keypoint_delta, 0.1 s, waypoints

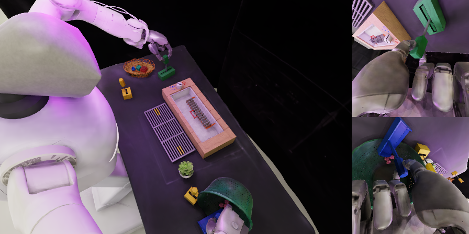R 143 770 71, -6 98 18, -90 3 -44, 19, tips -46 -81 197, -43 -108 195, -26 -77 97, -6 -79 92, 12 -86 83. L -59 761 844, 25 93 -26, 73 -1 68, 17, tips -44 83 193, -43 113 194, -27 81 94, -5 83 90, 13 89 80. Camera 891, 0 85 53, 100 0 0

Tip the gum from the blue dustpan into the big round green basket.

R501512499479501491513499507t500500500i500500500 L500501500488500488514499512t500500500i500500500
